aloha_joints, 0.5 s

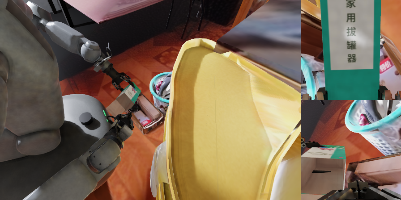R joints -92 49 21 122 54 -29 -13, 310 -68 296, 50 72 -48, 44 -69 -57, 0. L joints 56 -28 16 -120 24 16 26, 369 100 260, 48 -51 -71, -75 18 -63, 59. Camera 224 -483 918, 26 56 -78, 91 -42 0
[0.977, -0.487, 0.286, -2.093, 0.419, 0.286, 0.454, 0.61, -1.612, 0.858, 0.362, 2.132, 0.939, -0.511, -0.224, 0.00]

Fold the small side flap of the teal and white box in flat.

[0.977, -0.487, 0.286, -2.093, 0.419, 0.286, 0.454, 0.20, -1.507, 0.874, 0.179, 2.182, 0.966, -0.508, -0.051, 0.00]
